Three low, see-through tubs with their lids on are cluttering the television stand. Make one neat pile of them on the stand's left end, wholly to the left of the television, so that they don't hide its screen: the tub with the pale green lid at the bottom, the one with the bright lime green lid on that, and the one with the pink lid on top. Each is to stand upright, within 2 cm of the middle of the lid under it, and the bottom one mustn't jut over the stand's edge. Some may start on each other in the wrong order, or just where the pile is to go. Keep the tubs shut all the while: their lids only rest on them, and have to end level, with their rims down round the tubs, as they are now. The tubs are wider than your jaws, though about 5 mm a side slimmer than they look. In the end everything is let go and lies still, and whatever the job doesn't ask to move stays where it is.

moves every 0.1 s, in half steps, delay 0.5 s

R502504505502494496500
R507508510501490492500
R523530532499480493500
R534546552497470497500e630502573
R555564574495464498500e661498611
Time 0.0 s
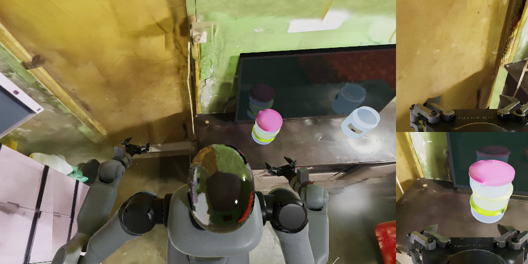C562 R591782366476561575596503528102e588737219 L423778392521555581597500474102e388729244

R562578582493458497500
R570580590493456495500
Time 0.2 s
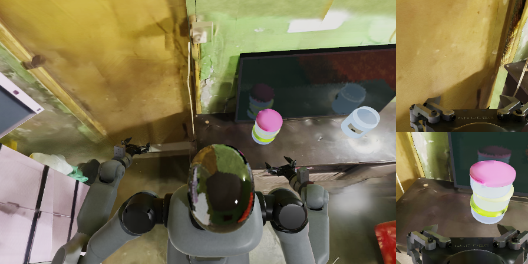C562 R592782366475562575595500531102e591738221 L423778392521555581597500474102e388729244

R572582589494458493500
R573582591494458493500
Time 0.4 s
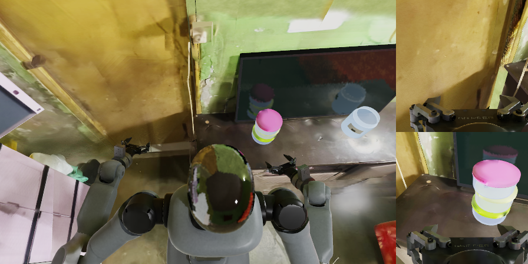C562 R594786372468562572591500541102e602738228 L423778392521555581597500474102e388729244

R571582591492458492500
R566580597494460493500
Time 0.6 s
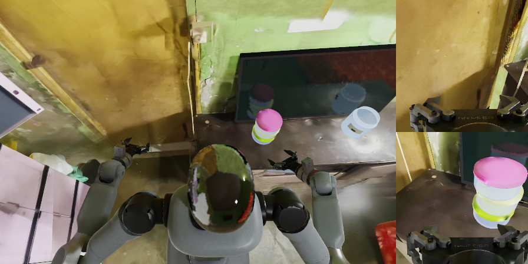C562 R598793380457563565583500555102e618738241 L423778392521555581597500474102e388729244

R555576603496460494500
R533568598497466497500
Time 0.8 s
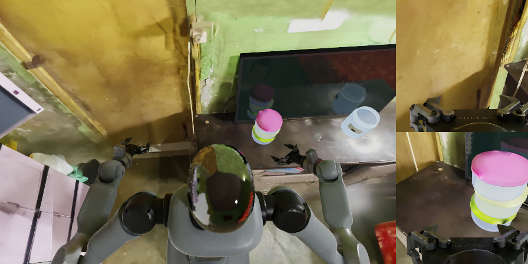C562 R604801389448565556573499568102e629737257 L423778392521555581597500474102e388729244

R520556592497472497500
R511532559498484499500
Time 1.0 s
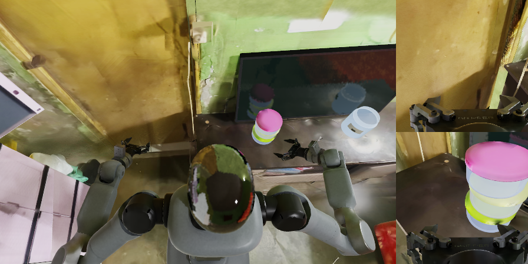C562 R609809397441567545560499580102e634738276 L423778392521555581597500474102e388729244

R504514535497496501500
R508510508
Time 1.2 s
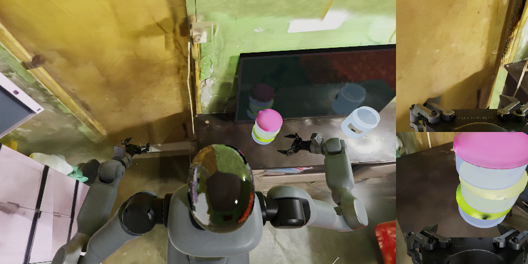C562 R614818405437570534546499589102e632741297 L423778392521555581597500474102e388729244

Re500488515
Re504490506
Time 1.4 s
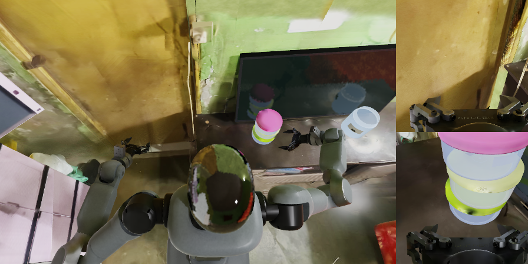C562 R616824414435571526535498594102e627742317 L423778392521555581597500474102e388729244

R505502498
hold
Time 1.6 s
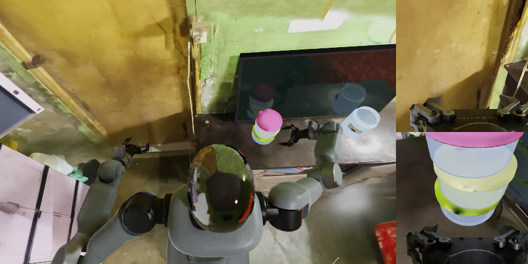C562 R616825418434571524533499594102e623740328 L423778392521555581597500474102e388729244

hold
hold
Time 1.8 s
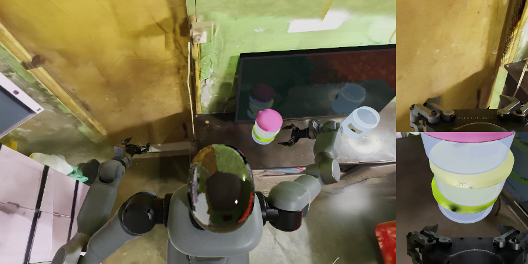C562 R616825418433570524534499594102e622739330 L423778392521555581597500474102e388729244

hold
R495502502 L508502501
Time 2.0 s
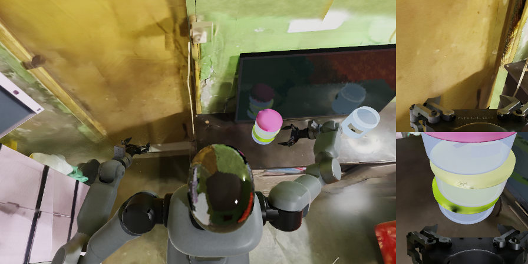C562 R616826418434571523533500594102e622738330 L423778392521555581597500474102e388729244

R490504502 L516504503499502497500
R472518509 L554512506499514497500e458464536
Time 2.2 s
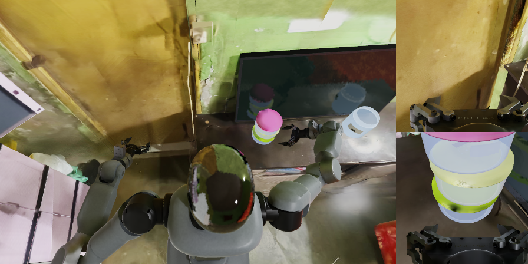C562 R616826418434571524533500594102e623738330 L423778392521555581597500474102e388729244

R455530513 L586518509498522499500e440450561
R447534511 L612530508497530503500
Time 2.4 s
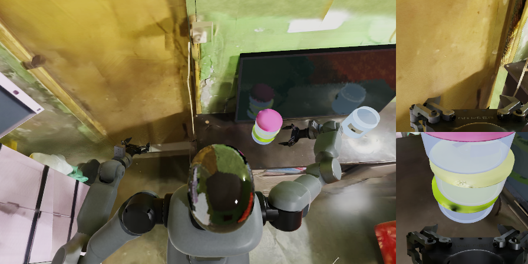C562 R616826418434571524533500594102e623738330 L423778392521555581597500474102e388729244

R452532509 L628532513497534501500
R464524506 L631532516497534501500e455480622
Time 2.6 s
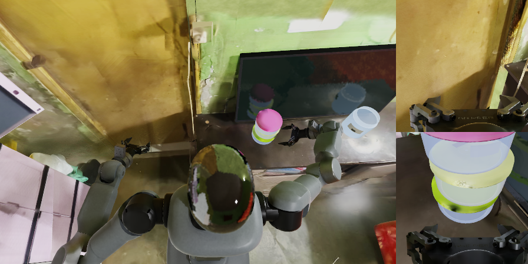C562 R616826419434571524533499594102e622738330 L424779392522555581597499474102e387728246

R472518505 L628534517497534501500e470498622
R477514498500496500500e498498505 L627534515497536503500
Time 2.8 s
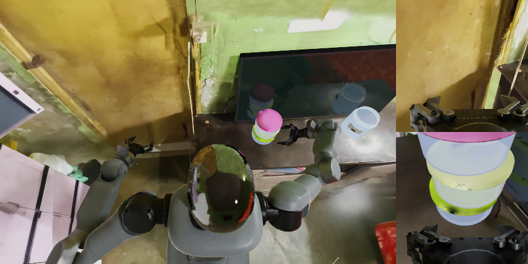C562 R612828420434571524534499594102e621740330 L433780393528555578594499467102e382725251

R474510495500494500500e500496504 L629534515497534503500
R475508487498490499500 L632532517498534499500
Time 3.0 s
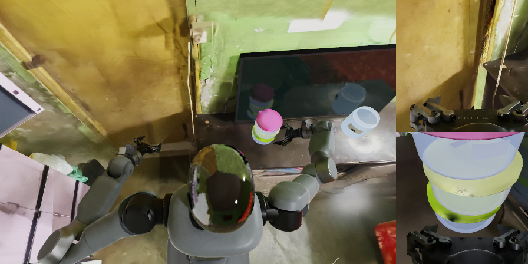C562 R608831422434571524534499594102e619741331 L446783394538556574589499455102e377722261

R473502486498490499500 L632532517498534499500e545568596
R465502485498490499500 L627534519499534502500e548554604
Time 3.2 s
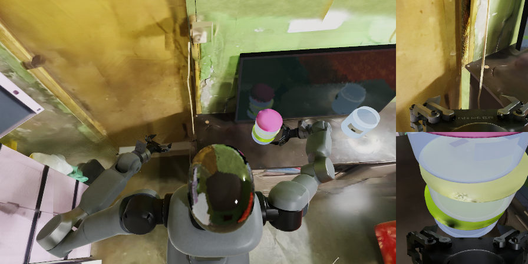C562 R605833422434571524533499594102e618742332 L459786395546556568583499445102e375723273

R461502480500486500500 L628534517498534504500
R459504473500484500500 L629536515497534503500
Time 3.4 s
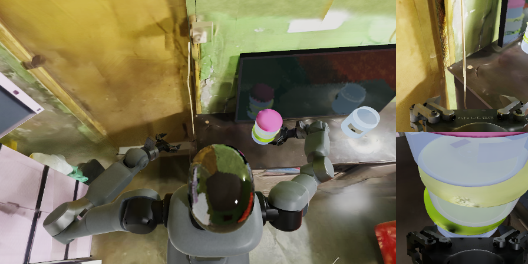C562 R602834422433571523531499595102e618742332 L472790396554558561575499434102e377730282

R456504472500484500500 L630534518499534502500
R457504470498484499500 L626536521498532504500
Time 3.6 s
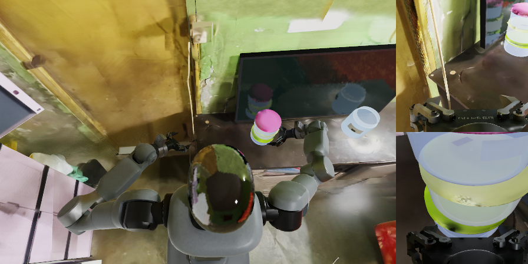C562 R600834421433571521529499596102e618742331 L486793398562558554566498425102e381738292

R463502470498486499500e514494489 L627536519498532504500e581508614
R469502475500488500500e516490489 L626536521498534504500e587496615
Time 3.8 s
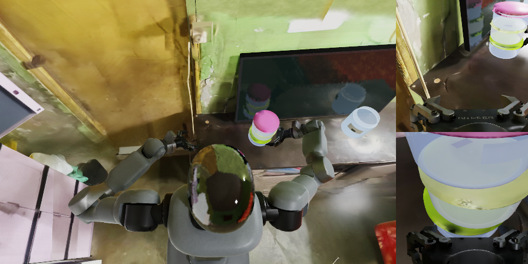C562 R596834420432571518524499597102e618743330 L499796399567559545556499417102e387743302

R477506472499488497500 L622540521498534504500
R479502482500490500500 L609536520498528504500
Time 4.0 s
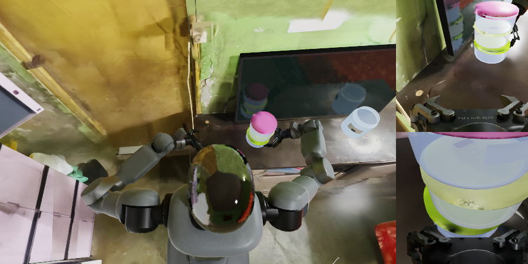C562 R591834417431571514519499598102e618744329 L513799400572559536545499411102e395748313

R483502484500494500500 L592534519498524504500
R490502489 L554524515498516504500
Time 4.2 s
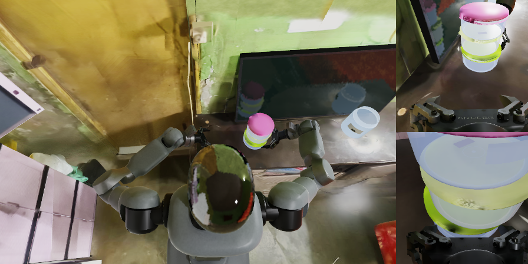C562 R587833415430570511515499599102e619744328 L527801402576559527534499406102e403750324

R495502491 L523516512499506502500
R500502496e507488505 L503512508
